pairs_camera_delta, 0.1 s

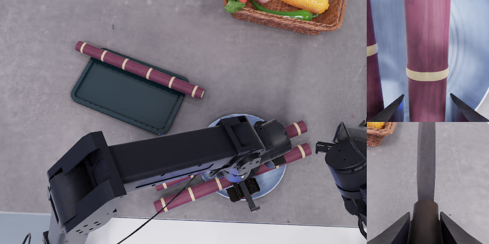R 343 10 700, 39 -60 70, 91 14 -39, 26. L 105 120 818, 8 36 93, 36 86 -36, 37. Camera 852, -7 -36 -93

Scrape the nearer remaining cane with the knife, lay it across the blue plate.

R: position x=+0 y=+0 z=+0 grip=-26 | L: position x=+0 y=-2 z=-6
